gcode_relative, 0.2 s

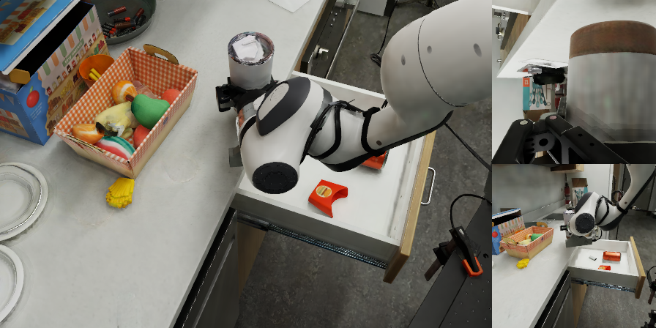R 708 -76 296, 65 -67 -35, 72 70 1, 82. Camera 274 493 1041, 35 -44 -83, -79 -62 0

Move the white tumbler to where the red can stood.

G91 G1 X-2.7 Y29.5 Z2.6 A0.1 B-0.2 C1.8 S60.5
